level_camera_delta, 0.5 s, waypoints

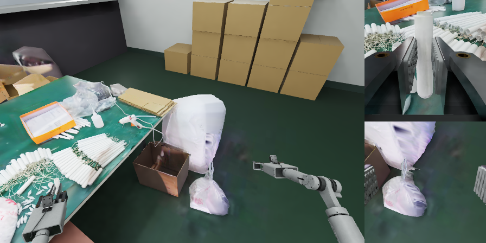R 410 730 555, -4 67 74, 100 2 3, 81. L -505 654 371, -39 24 89, 92 17 35, 14. Base. Camera 755, 0 63 77, 100 0 0

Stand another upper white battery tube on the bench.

R501500500500500500500 L490516487525495496496 B500500500
